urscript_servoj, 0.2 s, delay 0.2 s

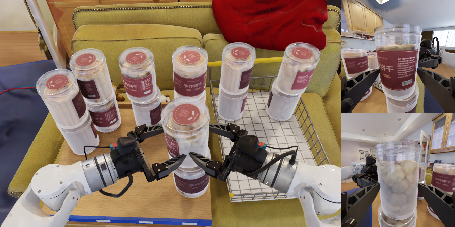R joints -98 -59 100 -126 35 28 51, 406 -46 386, 48 88 -1, 88 -48 0, 87. L joints 95 -43 -87 -123 -49 17 -39, 408 25 380, 42 -91 -3, -91 -42 1, 87. Camera 4 -1 966, 65 4 -76, 1 -100 -4
servoj([-1.7178, -1.0311, 1.7458, -2.1924, 0.6164, 0.4869, 0.8847]) # right
rq_move(0) # right
servoj([1.6608, -0.7576, -1.5241, -2.1482, -0.8476, 0.3020, -0.6732]) # left
rq_move(0) # left

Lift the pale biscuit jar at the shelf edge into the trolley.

servoj([-1.7546, -0.9818, 1.9740, -2.0451, 0.6756, 0.4357, 1.0486]) # right
rq_move(1) # right
servoj([1.2760, -1.0067, -1.1603, -1.9884, -0.7004, 0.3940, -0.6454]) # left
rq_move(1) # left
